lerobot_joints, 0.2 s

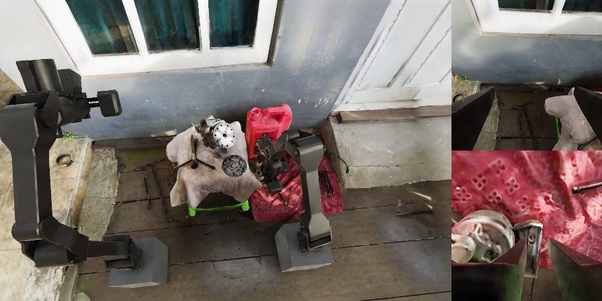R joints 11 133 59 -19 0 95, 310 -236 -247, -4 -1 -100, -99 -11 4, 22. L joints 0 81 109 -68 0 -1, 349 303 293, 77 0 -63, 1 -100 1, 86. Camera -126 -22 762, 52 -3 -85, -9 -100 -2
{"right_j1.pos": 11.5, "right_j2.pos": 132.8, "right_j3.pos": 59.1, "right_j4.pos": -18.8, "right_j5.pos": 0.0, "right_j6.pos": 95.5, "right_grip.pos": 26, "left_j1.pos": 0.5, "left_j2.pos": 80.6, "left_j3.pos": 108.7, "left_j4.pos": -67.6, "left_j5.pos": 0.3, "left_j6.pos": -0.6, "left_grip.pos": 100}

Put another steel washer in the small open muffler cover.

{"right_j1.pos": 1.8, "right_j2.pos": 130.0, "right_j3.pos": 55.5, "right_j4.pos": -17.6, "right_j5.pos": 0.7, "right_j6.pos": 77.6, "right_grip.pos": 26, "left_j1.pos": 0.5, "left_j2.pos": 80.6, "left_j3.pos": 108.7, "left_j4.pos": -67.6, "left_j5.pos": 0.3, "left_j6.pos": -0.6, "left_grip.pos": 100}
